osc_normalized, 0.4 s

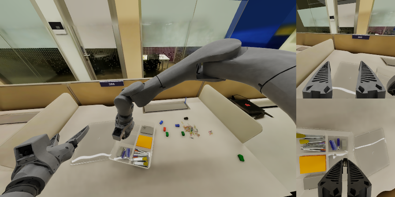R 334 188 91, 4 21 -98, 19 96 21, 18. L 285 411 234, 86 32 -39, 35 -94 0, 119. Base. Camera 56 27 631, 78 0 -62, 0 -100 0

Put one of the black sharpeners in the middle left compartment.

[-0.029, 0.055, -0.257, -0.005, 0.005, 0.001, 0.92, 0.000, 0.000, 0.000, 0.000, 0.000, 0.000, -0.99, 0.000, 0.000, 0.000]
